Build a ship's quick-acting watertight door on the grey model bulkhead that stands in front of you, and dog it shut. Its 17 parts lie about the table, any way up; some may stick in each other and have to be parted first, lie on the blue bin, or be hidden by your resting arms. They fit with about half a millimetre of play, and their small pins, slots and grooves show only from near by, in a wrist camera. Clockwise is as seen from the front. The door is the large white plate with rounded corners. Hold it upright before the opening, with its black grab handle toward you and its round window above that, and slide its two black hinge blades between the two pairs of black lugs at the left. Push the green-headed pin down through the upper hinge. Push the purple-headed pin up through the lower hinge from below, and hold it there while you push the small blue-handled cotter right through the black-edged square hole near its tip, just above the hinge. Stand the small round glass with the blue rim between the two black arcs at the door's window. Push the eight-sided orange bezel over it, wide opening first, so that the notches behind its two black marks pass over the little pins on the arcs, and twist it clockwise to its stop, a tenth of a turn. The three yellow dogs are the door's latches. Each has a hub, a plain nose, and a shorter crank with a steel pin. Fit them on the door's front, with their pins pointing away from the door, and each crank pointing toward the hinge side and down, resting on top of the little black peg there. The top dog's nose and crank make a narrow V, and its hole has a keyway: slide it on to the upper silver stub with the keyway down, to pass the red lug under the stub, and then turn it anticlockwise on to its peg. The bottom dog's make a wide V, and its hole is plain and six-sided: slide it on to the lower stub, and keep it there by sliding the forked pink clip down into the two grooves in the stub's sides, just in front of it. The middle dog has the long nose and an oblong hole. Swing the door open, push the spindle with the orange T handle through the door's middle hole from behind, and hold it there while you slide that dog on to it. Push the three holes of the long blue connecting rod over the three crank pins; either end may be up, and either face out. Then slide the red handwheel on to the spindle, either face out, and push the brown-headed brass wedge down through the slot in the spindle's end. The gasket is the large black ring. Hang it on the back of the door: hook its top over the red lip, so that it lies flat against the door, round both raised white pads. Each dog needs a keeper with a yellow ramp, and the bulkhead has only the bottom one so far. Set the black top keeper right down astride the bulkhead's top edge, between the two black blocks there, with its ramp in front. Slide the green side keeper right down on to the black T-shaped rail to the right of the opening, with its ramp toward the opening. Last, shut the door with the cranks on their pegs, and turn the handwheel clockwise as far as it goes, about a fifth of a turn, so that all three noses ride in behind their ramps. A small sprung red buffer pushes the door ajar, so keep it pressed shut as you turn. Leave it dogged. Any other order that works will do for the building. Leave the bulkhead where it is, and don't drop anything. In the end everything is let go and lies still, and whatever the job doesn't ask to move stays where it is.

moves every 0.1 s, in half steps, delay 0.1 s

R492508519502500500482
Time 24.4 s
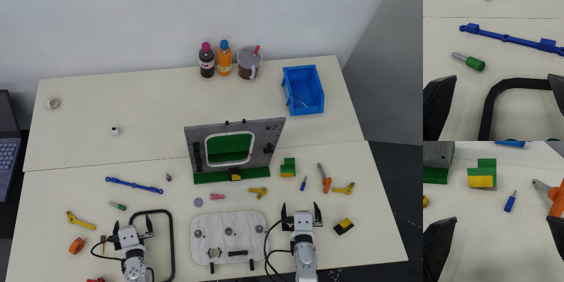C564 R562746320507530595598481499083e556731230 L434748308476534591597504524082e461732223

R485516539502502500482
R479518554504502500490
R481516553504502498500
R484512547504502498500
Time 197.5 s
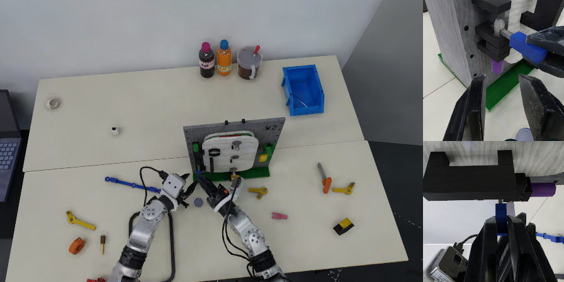C564 R485722334436500576499600500009e538729258 L483730335558537573579499438028e442714257

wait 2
R500500498498502500492
Re502500500 Le500500500
R498498496
R498498496
hold
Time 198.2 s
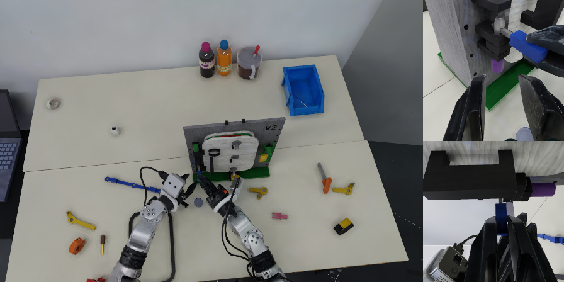C564 R485722334436501577500600499009e538729258 L483730335558538573579499438028e442714257

R504498502498502502492
R506498505
R506500505
R506500505
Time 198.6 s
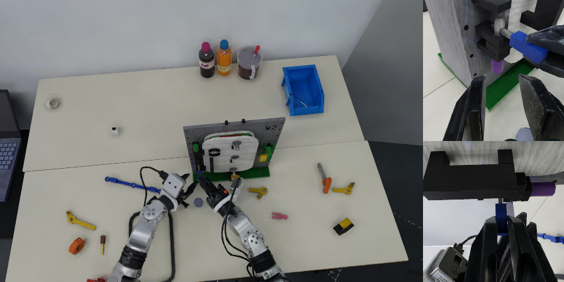C564 R485722333436501577500600499009e538729258 L483730335558537573579499438028e442714257

R506498505
R504498504
R504498504
R504500504
R504498504
R504498504
R504498502
R504498502
R504500502
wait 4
R500498500498504496492
Re500500498 Le500500500
R500498498499504492492
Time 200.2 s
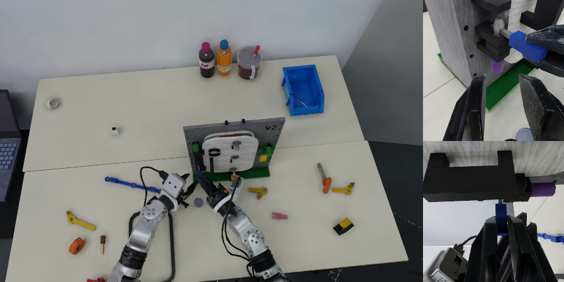C564 R485722334437502577500600497009e538729258 L483730335558537573579499438028e442714257

R498498496501502494492
hold
Re502500500 Le500500500
R502498502502502502492
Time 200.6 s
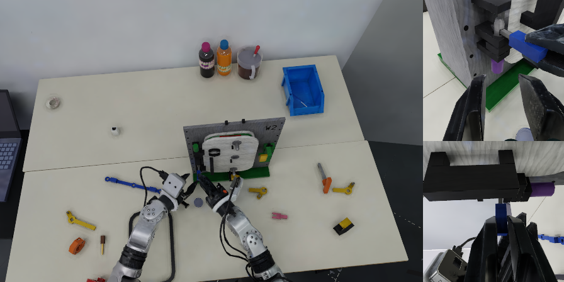C564 R485722334438504578502600496009e538729258 L483730335558537573579499438028e442714257

R504498504501502508492
R506498505500502502492
R506498505501502494492
R506498503501502488492
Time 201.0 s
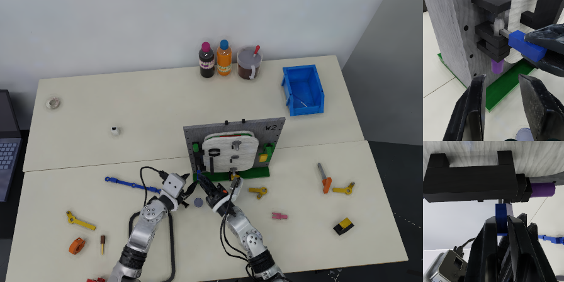C564 R485722334438503578500600496009e538729258 L483730335558537573579499438028e442714257

R508498503501502486492
R506498503503502492492
R504500502502502498492e492502495
R504500502e496502496 Le500500500
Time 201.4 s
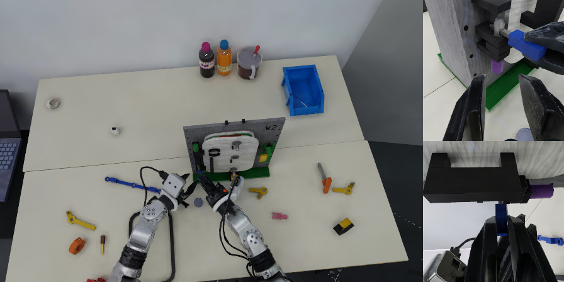C564 R485722334438506578505600496009e538729259 L483730335558537573579499438028e442714257

R508500503501504506492
R504500500e504502498 Le500500500
R504500500501502510492
R502500502501502508492
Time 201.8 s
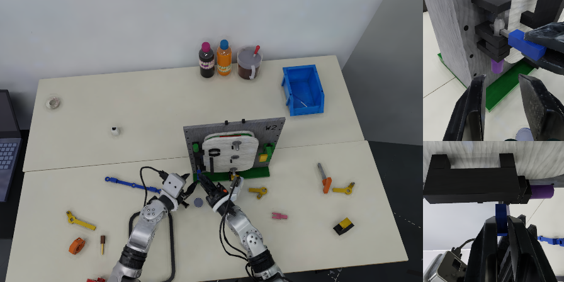C564 R485722334438504579503600496009e537729258 L483730335558537573579499438028e442714257

R502500502501502506492e502500500 Le500500500
R502498500
R504498500500502498492
R504498500501500492492
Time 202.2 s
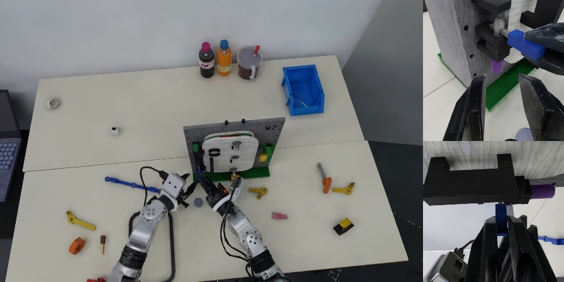C564 R485722334439502579499600496009e538729258 L483730335558537573579499438028e442714257

R504498500501500492492
Re494500497
hold
R504500500
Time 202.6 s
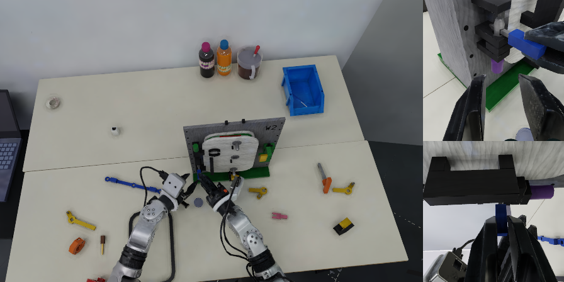C564 R485722334438504579502600496009e538729258 L483730335558537573579499438028e442714257

hold
hold
hold
Re504500500 Le500500500
R500500502504504502492
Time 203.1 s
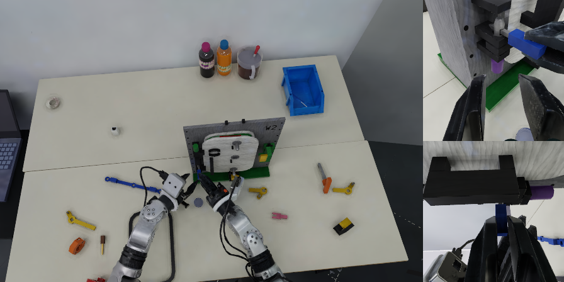C564 R485722334438504579502600496009e537729258 L483730335558537573579499438028e442714257

R500500502504504504492e502500500 Le500500500
R498500504505506507492
R498500504504504504492
hold
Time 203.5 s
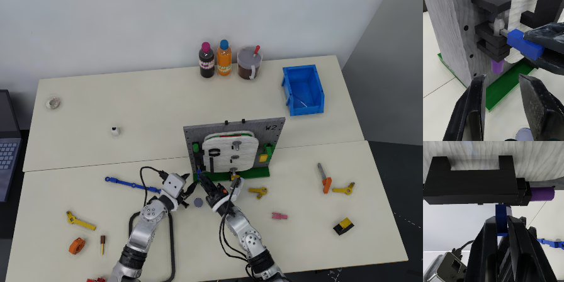C564 R485722335440502580501600499009e538729258 L483730335558537573579499438028e442714257

hold
hold
hold
R500500500500500500517
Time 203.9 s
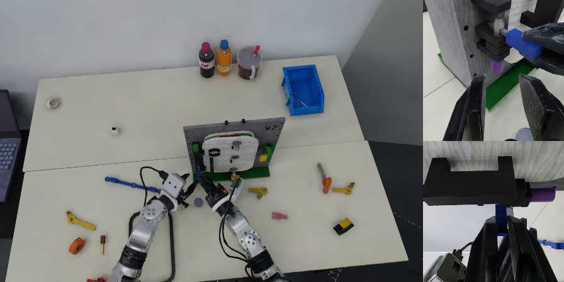C564 R485722335440501580500600499009e538729258 L483730335558537573579499438028e442714257

R500500500500500498517
R493502493498496498512
R477508484496488496500
R486510477496490498500
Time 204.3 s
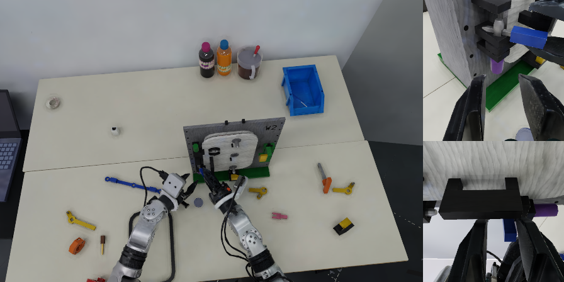C564 R488721337444499583499600501024e538729258 L483730335558537573579499438028e442714257

R498510474498494498500
R510506473
R512504475
R510502477
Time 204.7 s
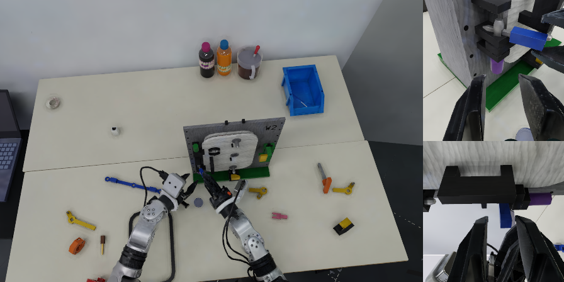C564 R489721333443500582500600500024e539730256 L483730335558537573579499438028e442714257

R505502484e494506481
R503504486e491504483
R505506486
R511508485
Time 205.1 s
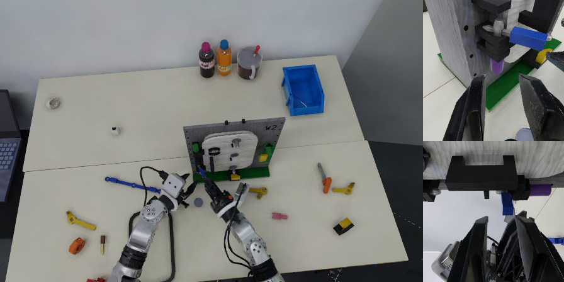C564 R489721330441499581499600501024e539731253 L483730335558537573579499438028e442714257

R510508483
R507506489
R503506492
R500508496
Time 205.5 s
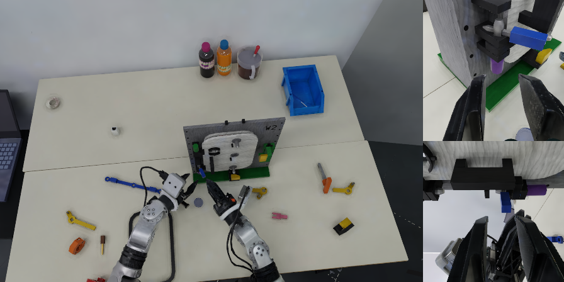C564 R491721329442499581500600501024e540732251 L483730335558537573579499438028e442714257

R500510496
R500510496
R498510496
R498508496
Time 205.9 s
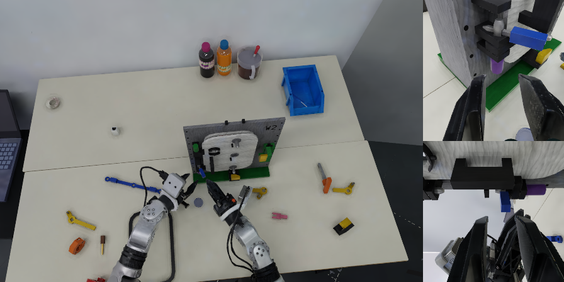C564 R491721329442499581500600501024e540732250 L483730335558537573579499438028e442714257

R500504498
hold
hold
hold
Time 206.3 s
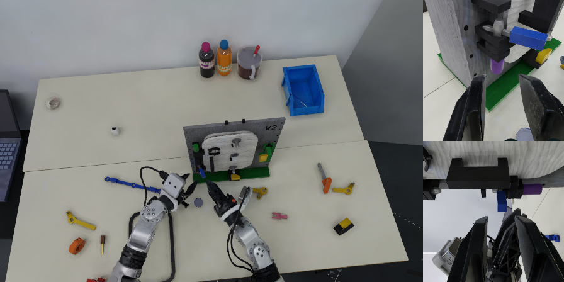C564 R491722328442500581501600500024e540732250 L483730335558537573579499438028e442714257

R524504496501500488500 L499510494501512510518
R547510494502500476500 L497518490502524520518
R563500490507500466500 L499520488506532529510
R566490486511500465500 L499516490507532531500
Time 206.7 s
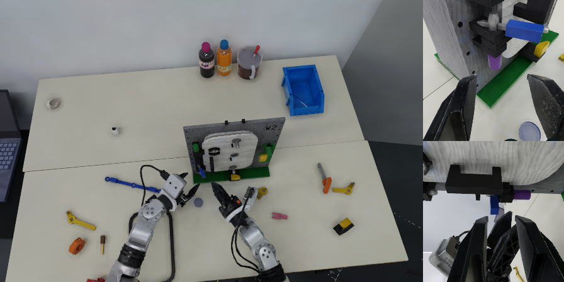C564 R498724327442507581514599501024e546732249 L482732334562542567571507430046e441712258

R568484482513500463500 L501514488509532531500
R570484482513502461500 L499512490509532533500
R570484484513502461500 L499512490509532533500
R570482484513502461500 L499512488509532533500
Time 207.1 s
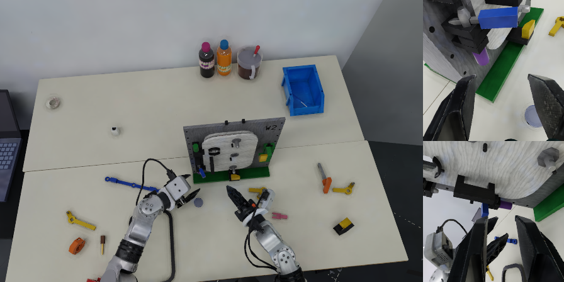C564 R508722324444514581535593508024e555731248 L484733332566549557555520419046e441709260

R574484484511502461500e551484488 L497512488509532533500
R576484485513504461500e549482486 L497512490507532533500
R575484487513504461500 L497514490507532533500
R579484487514504459500 L497514490507530533500
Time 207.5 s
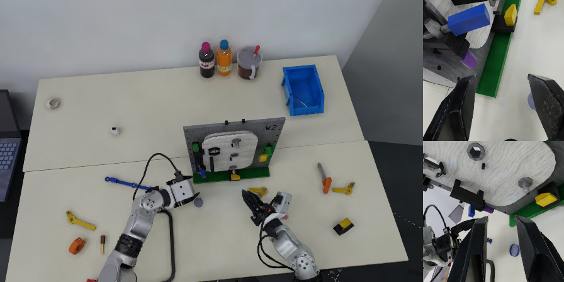C564 R520720321448521582556581515024e565728246 L484734330567559546533533411046e441706263

R577482487514504459500 L497514488509532533500
R577482487513504461500 L495512490509532533500
R577480489515504461500 L495512490507532533500
R579480489515504461500 L495512490507530533500
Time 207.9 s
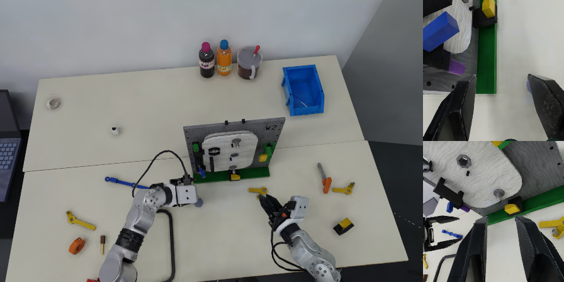C564 R532719318454528584575563520024e575721242 L485736328563569537507542409046e442703266

R581480489516504459500 L499512490507530533500
R585478489516504457500 L499514490507532533500
R585476491518504457500e525466466 L497514490507532533500
R585476491518506457500e519470466 L497512490507532533500
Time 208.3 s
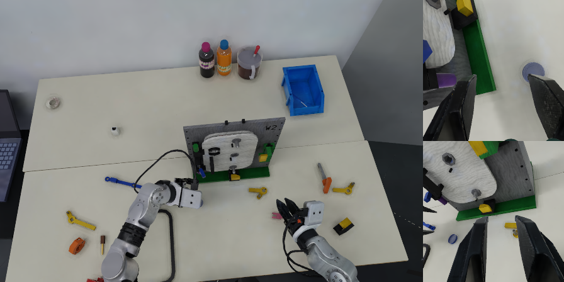C564 R544718314460533586588542525024e582714236 L485738326555578529481545413046e444700268

R589476492518508457500 L497512490507532533500
R587478490518506455500 L499510492507532531500
R562478497515506469500 L494508495504520520500
R558478499512506473500 L494508495504518518500
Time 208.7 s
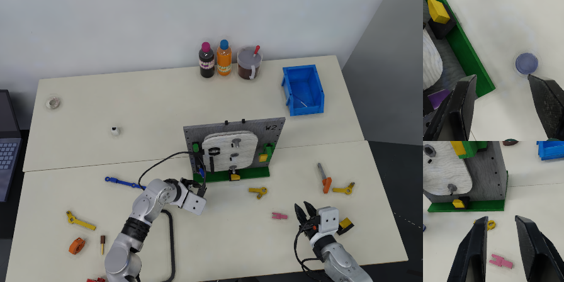C564 R556716311468534588595518527024e585709230 L485739324545586523457544421046e446698271

R556480497512506473500 L496506496504516518500
R561484495510506473500 L498504496506518521500
R546482500510506481500 L498504498503512514500
R532482503507506491500 L500504496504518518500
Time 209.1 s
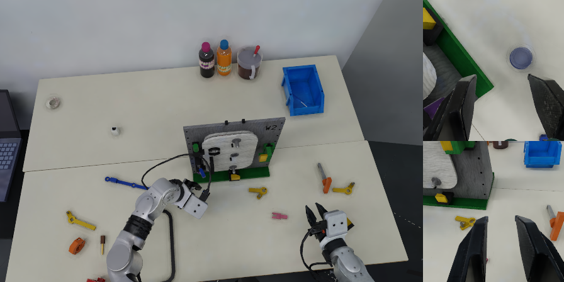C564 R563715310473534590596504527024e585707226 L485740323538590521445540427046e447697272

R524486504505506494500 L501506494506524525500
R522488504504506496500 L497508494507528531500
R520490504502504496500 L497508492507530531500
R520490504502504496500 L497508492509532533500
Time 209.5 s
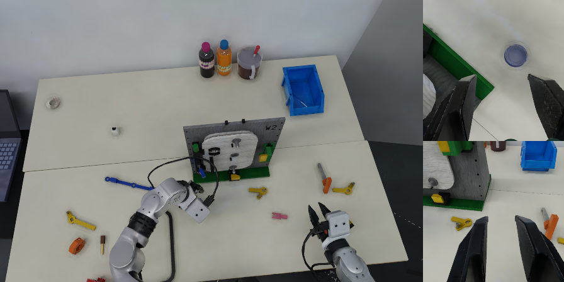C564 R564714310474534591596502527024e586707225 L485741322528594519429534438046e449695274

R518494504 L497508494509532533500
R510496503 L497508494509532533500
R506498503 L497508494507532533500
L497508494507530533500
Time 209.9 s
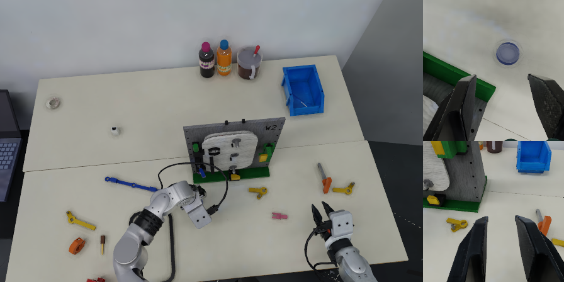C564 R566713310476533591597500526024e586706225 L485743321514597520413522455046e451693275

L497508494507530533500
L497508492509532533500
L497506492509532533500
L496504496506520523500
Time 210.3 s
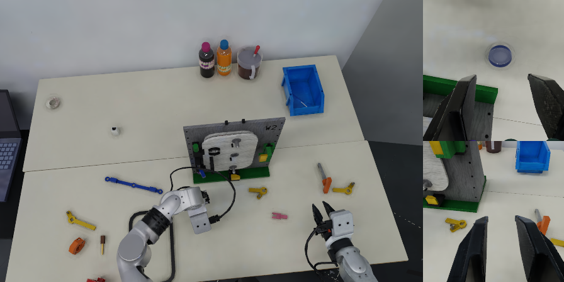C564 R566713311476533591597500525024e586706225 L485744318498597524403504477046e454692277

L498500500503510512500
L498498504
L498498504
L496498504
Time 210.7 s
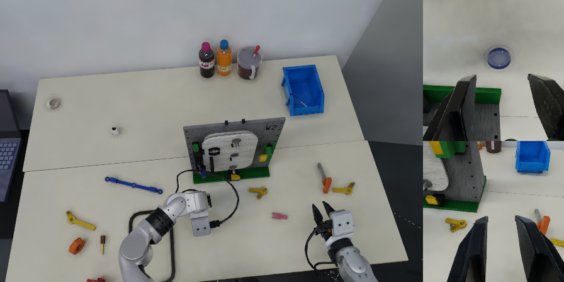C564 R566713311476533591597500525024e586706225 L485745318496597525402500482046e454692277

L496498504
L498498504
L498498504
hold
hold
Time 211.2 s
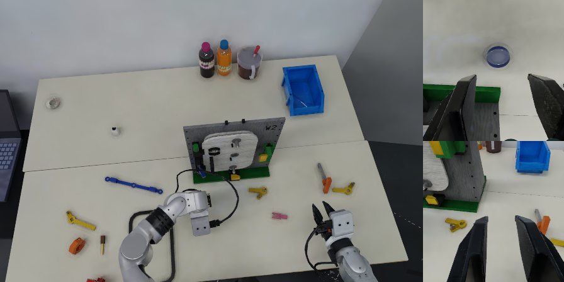C564 R566713311476533591597500525024e586706225 L485744318495597525402500482046e455692277

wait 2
L499520506502488500500
L499534510502480500500
L497536512504478500500
L495534510502484500500
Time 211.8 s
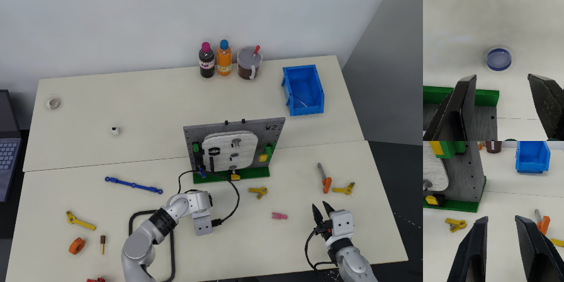C564 R566713311476533591597500525024e586706225 L485747319493596526403499476046e456694278

L495530510502490500500
L493528507500494500500
L493524505
L494524503500496502500
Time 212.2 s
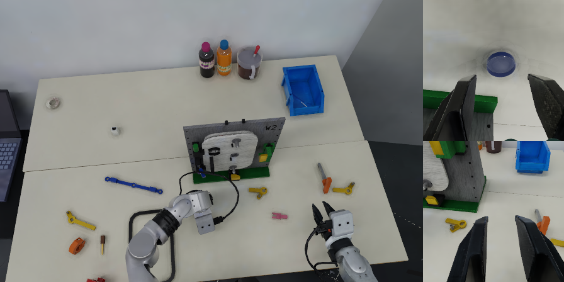C564 R566713311476533591597500525024e586706225 L485752321491596527404499470046e458696278

L496520500
L496520500
L498520500
L498518500
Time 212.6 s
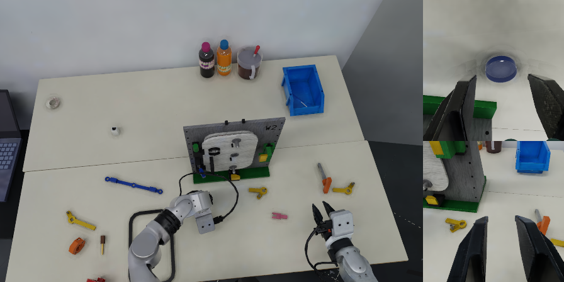C564 R566713311476533591597500525024e586706225 L485754322490596527405499470046e459697278

L498512500
L496508498
L498508496
L498506496
